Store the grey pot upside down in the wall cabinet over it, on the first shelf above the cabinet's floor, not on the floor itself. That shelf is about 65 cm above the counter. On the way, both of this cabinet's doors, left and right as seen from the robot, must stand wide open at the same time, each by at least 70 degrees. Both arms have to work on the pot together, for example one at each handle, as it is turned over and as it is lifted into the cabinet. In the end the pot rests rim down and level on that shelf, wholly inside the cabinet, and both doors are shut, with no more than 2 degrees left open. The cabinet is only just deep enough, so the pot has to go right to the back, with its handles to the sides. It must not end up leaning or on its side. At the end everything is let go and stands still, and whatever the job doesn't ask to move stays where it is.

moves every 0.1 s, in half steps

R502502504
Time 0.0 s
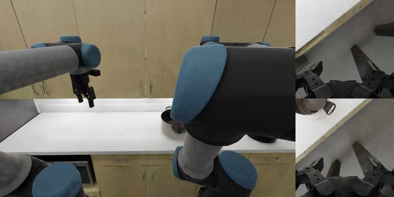C525 R569581414500600501579501439085 L424581402502600502582500442085

R503508512502498500500
R506516527504496502500
R509528539506494503500
R514538551506492505500
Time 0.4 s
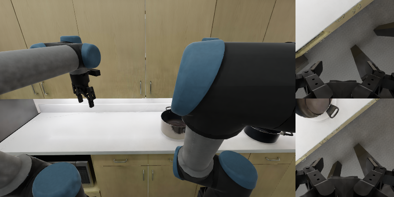C525 R570584420499600505581504441085 L424581402502600502582500442085

R517550562508490503500
R520558572510488505500
R521568578512486505500
R523574580512484505500
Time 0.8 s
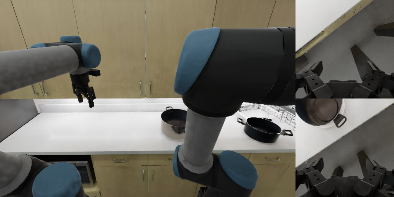C525 R574594434496599512585510448085 L424581402502600502582500442085

R525582582514484503500
R527588581516482503500
R527594579518480504500
R526598574518478504500
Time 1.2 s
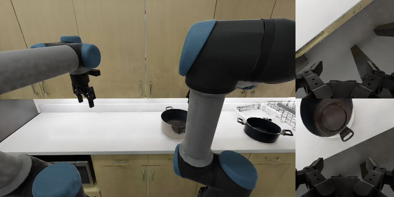C525 R578609449492597522590516460085 L424581402502600502582500442085

R524602570518478502500
R525604562518478500500
R521604554520478500500
R520602546522478500500
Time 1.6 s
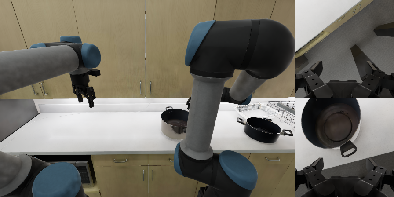C525 R583626461489594534595520476085 L424581402502600502582500442085

R515600537522478498500
R514596527520478496500
R508590519521478494500
R507584511521476494500
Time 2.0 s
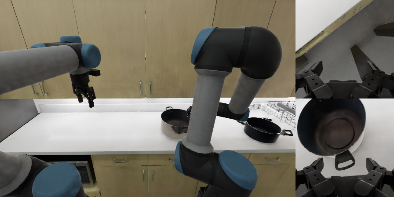C525 R585642467486588545598519493085 L424581402502600502582500442085

R502578504523478494500
R498572496521478492500
R495566492521480492500
R493558487519480492500
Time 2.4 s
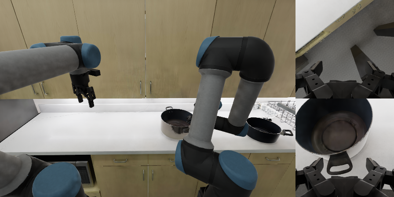C525 R586654468484582555599514509085 L424581402502600502582500442085

R491550483517482491500
R490542481517484491500
R488534479515486491500
R488528479513488493500
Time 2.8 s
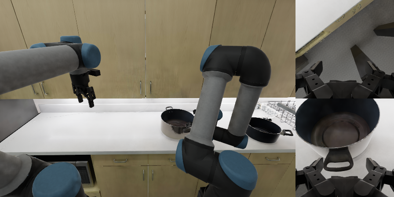C525 R584660465483576563598506520085 L424581402502600502582500442085

R488524479511488493500
R490520481510490495500
R489516483508492495500
R491512487504494496500
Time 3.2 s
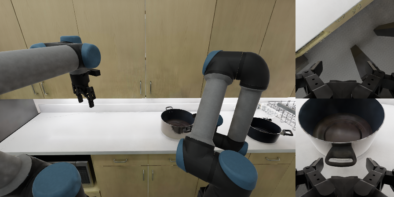C525 R582663463482572567597500526085 L424581402502600502582500442085

R493508489
R497506494
R497504494
R498504496
R498504496
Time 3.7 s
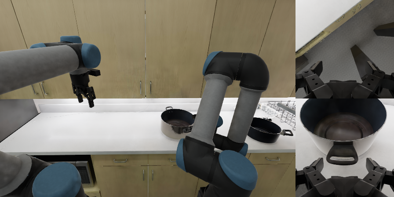C525 R582664462482572567596500527085 L424581402502600502582500442085

hold
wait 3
R498504498508500503500
R496508498518500506500
R494512497524500506500
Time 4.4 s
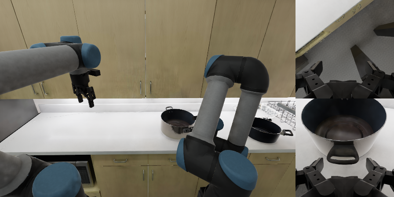C525 R581665462480567571596500527085 L424581402502600502582500442085

R494512497524500506500
R496512498520500506500
R496510498520500506500
R495512510512500503500
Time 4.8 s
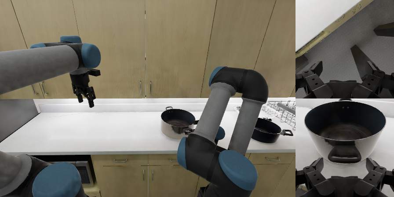C525 R580667461478557579596500527085 L424581402502600502582500442085

R494514518
R496514524
R496514520
R494512518
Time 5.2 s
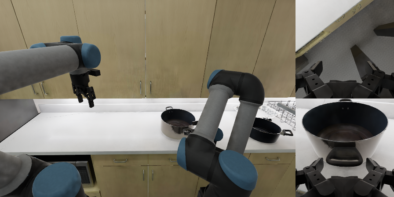C525 R580669465478556580596500527085 L424581402502600502582500442085

R495512516
R495510516
R497510514
R497508512
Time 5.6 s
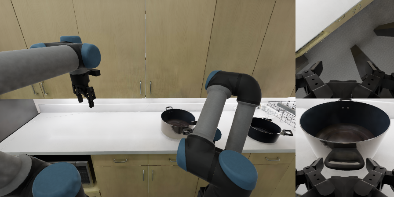C525 R579671467478556580596500527085 L424581402502600502582500442085

R497506508
R497504506
R498502504
R498502504500500500460
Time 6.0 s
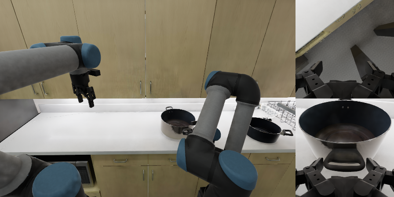C525 R579671468478556580596500527084 L424581402502600502582500442085

R498502502500500500460
R500502502500500500460
R500500502500500500460
R500500500500500500460
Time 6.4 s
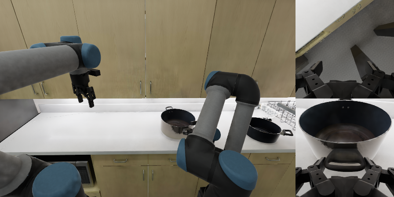C525 R579672468478556580596500527075 L424581402502600502582500442085

R500502500500500500460
hold
hold
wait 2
R498500502498486500490
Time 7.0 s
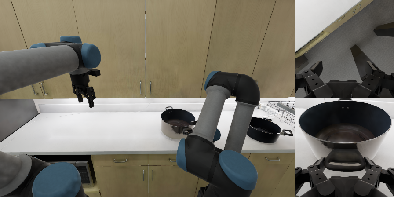C525 R579672468477556580596500528075 L424581402502600502582500442085

R496498504500472500490
R494496503500464500490
R494494503502466500490
R496494504502470500490
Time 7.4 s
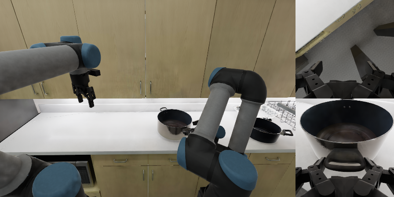C525 R577672468461556573588500547075 L424581402502600502582500442085

R497494506504470500490
R498494504504472502490
R498494504504474502490
R498494504504476502490
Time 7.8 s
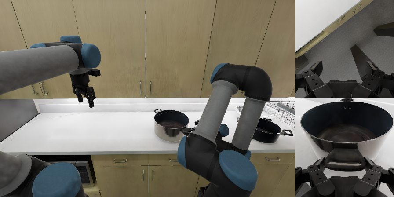C525 R577672469448554566579501561075 L424581402502600502582500442085

R497494506504476500490
R498494504504478500490
R498494504504478500490
R500492504504480502490
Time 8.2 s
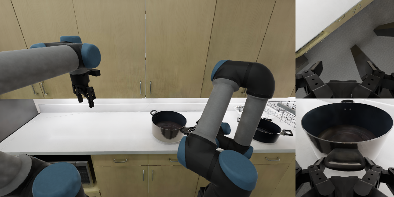C525 R576672469439553559570501572075 L424581402502600502582500442085

R500492504504478502490
R500492504504480502490
R500494504504480500490
R499492506504482502490
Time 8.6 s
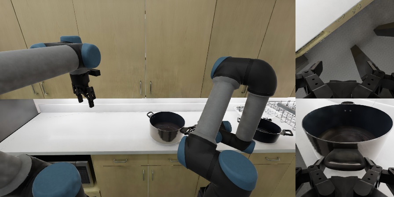C525 R575672469431551551560501580075 L424581402502600502582500442085

R500492504504480502490
R500492504504480502490
R500492504506480503490
R497492506506480503490
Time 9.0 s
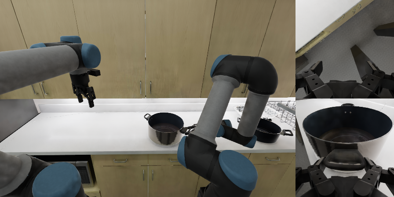C525 R575672469424549543549501587075 L424581402502600502582500442085

R497492506504480502490
R497492506504478502490
R500492504504478504490
R498492504506478505490
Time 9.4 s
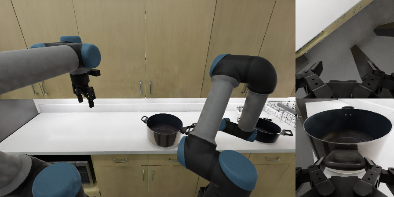C525 R575671469417546533537501593075 L424581402502600502582500442085

R498494504504478504490
R498496504504476504490
R498498502503474506490
R496498502503474508490
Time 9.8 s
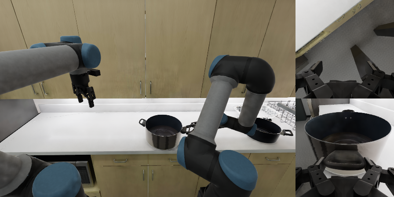C525 R574671470412542521523500597074 L424581402502600502582500442085

R496498502503474508490
R498498502501478506490
R498498502502480504490
R498498502500488502490
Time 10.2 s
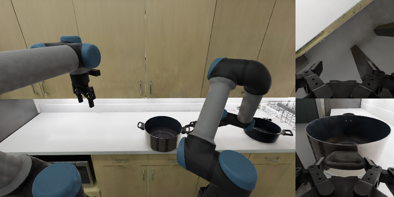C525 R574670470408538509510500600074 L424581402502600502582500442085

hold
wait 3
L505502506
L518506526501504494500
L539514556501510488500
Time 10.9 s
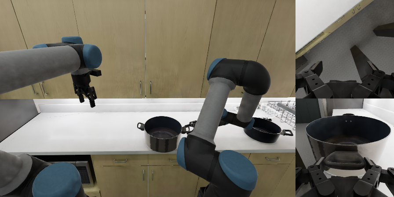C525 R574670470408538508508500600074 L426582404504600502581498441085

L561524588502516480500
L578536613502520476500
L591548634505524470500
L597562651507526466500
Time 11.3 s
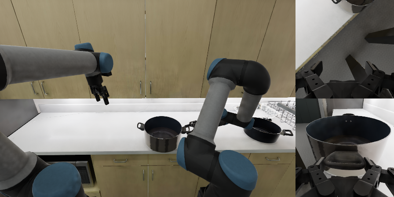C525 R574670470408538508508500600074 L440589425520598502571487431085

L602578663511530463500
L602596667513532461500
L600612665518534459500
L591626656520534460500
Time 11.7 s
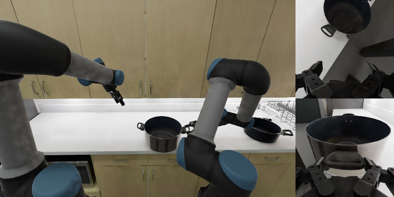C525 R574670470408538508508500600074 L459608454544590503551478417085

L582636644524534460500
L569646626526534460500
L559650606528532460500
L545650582527530462500
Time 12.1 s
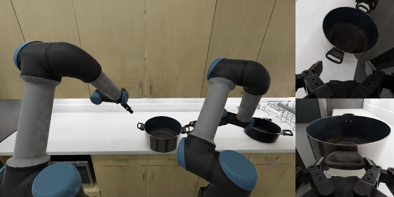C525 R574670470408538508508500600074 L471634476566575505527483405085

L535642559527526466500
L525630538527524470500
L518616524524520474500
L511596511520516480500
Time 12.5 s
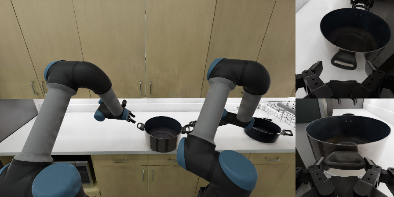C525 R574670470408538508508500600074 L476657482579561505511495401085

L506572505515510485500
L502542502511506491500
L500518502506502495500
L498506504
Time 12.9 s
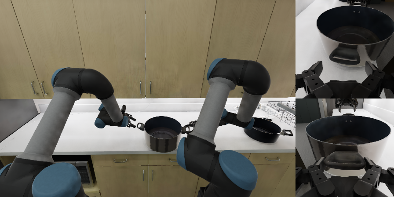C525 R574670470408538508508500600074 L477665482583556506507500400085

L498502504
L498502502
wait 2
R500500500500506500490 L506506503499510490500
R500500502500512500490 L512510503498522480500
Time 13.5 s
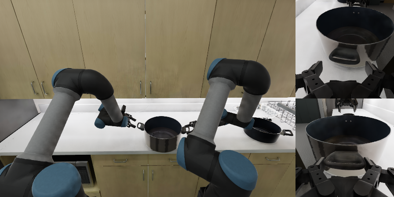C525 R574670470408538509510500600074 L477665482585553503503499400085

R500500502500512500490 L514512503498528472500
R502498502502506500490 L514510503500526474500
R504498502 L512510501500518480500
R504498502 L510508501501514486500
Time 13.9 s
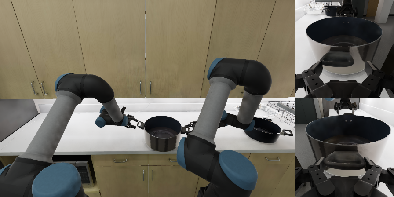C525 R573671470408538512513500599074 L479667483591540489488499401085

R504498502 L510508499501506492500
R504498502 L512508499
R504498502 L514508499
L514506497
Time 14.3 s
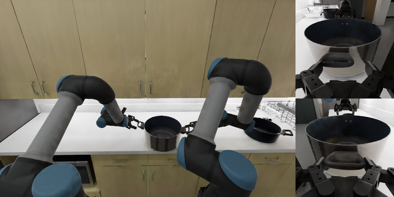C525 R574671470408538512513500599074 L481668483592537488487501401085

L514508497
L514508495
L514508495
L512506495
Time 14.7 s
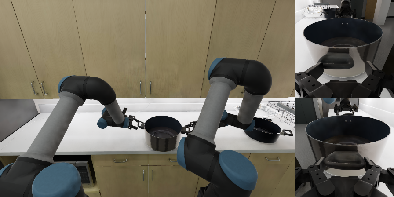C525 R574670470408538513514500599074 L483669483592537488487501401085

L512506495
L510506495
L512506495
L510506495
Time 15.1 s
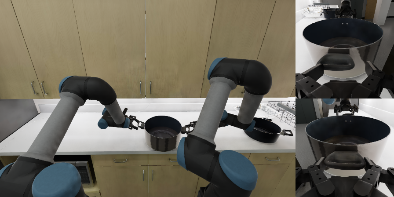C525 R574670470408538513514500599074 L484669483592537488487501401085

L510508495
L510508495
L510508495
L510506495
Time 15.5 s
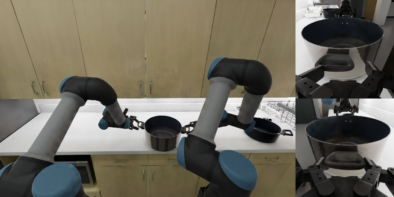C525 R574670470408538513514500599074 L485670482592537488487501401085

L510506495
L510506495
L512506495
L512506495
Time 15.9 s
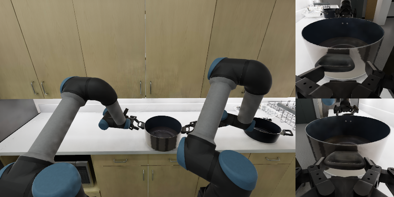C525 R574670470408538513514500599075 L485670483592537489487501401085

L510506495
L508506495
L508506495
L508506495
L508506495498502500460
